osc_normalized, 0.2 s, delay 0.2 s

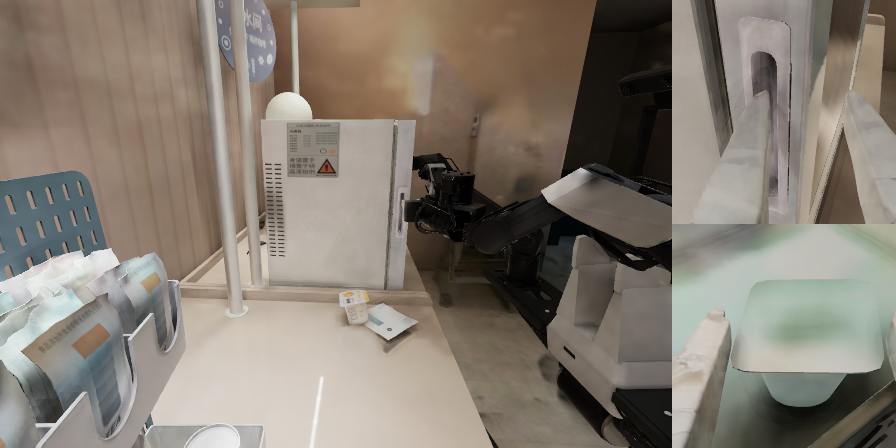R 532 -801 279, 72 -68 -14, -68 -73 0, 68. L 386 -185 266, 24 -97 0, -97 -24 0, 34. Camera 559 550 428, 1 -96 -28, -100 -1 0

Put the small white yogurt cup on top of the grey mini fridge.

[-0.003, 0.008, 0.034, -0.010, -0.014, 0.000, 0.44, 0.000, 0.000, 0.000, 0.000, 0.000, 0.000, 0.31]
